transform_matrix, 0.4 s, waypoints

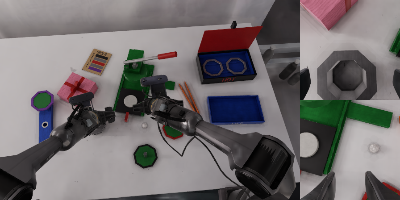R 330 -43 112, 48 3 -87, 4 -100 -1, 33. L 309 180 72, 42 10 -90, 21 -98 0, 97. Camera -3 0 860, 42 -3 -91, -7 -100 0
right matrix: 0.874 0.044 0.485 0.330 0.033 -0.999 0.033 -0.043 0.486 -0.013 -0.874 0.112; gripper: 0.033
left matrix: 0.881 0.212 0.422 0.309 0.189 -0.977 0.095 0.180 0.433 -0.004 -0.902 0.072; gripper: 0.097

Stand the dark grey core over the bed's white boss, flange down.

right matrix: 0.867 0.075 0.492 0.303 0.060 -0.997 0.046 -0.007 0.494 -0.010 -0.869 0.087; gripper: 0.034
left matrix: 0.879 0.245 0.410 0.304 0.222 -0.970 0.103 0.185 0.422 0.000 -0.906 0.070; gripper: 0.098
